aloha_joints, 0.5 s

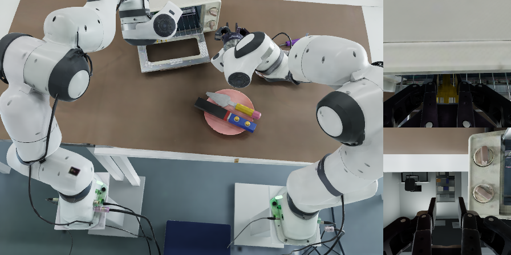R joints 8 5 22 -128 -124 146 -41, 610 -118 156, 93 2 -37, -2 100 1, 32. L joints -20 14 -9 -118 66 152 -94, 641 170 84, 62 17 -77, 26 -97 0, 30. Camera -223 -1 1111, 38 1 -92, 7 -100 2
[-0.350, 0.253, -0.159, -2.064, 1.144, 2.651, -1.645, 0.34, 0.144, 0.094, 0.378, -2.239, -2.172, 2.542, -0.720, 0.36]

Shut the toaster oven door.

[-0.352, 0.210, -0.170, -2.094, 1.119, 2.635, -1.631, 0.34, 0.144, 0.088, 0.377, -2.247, -2.171, 2.542, -0.718, 0.37]
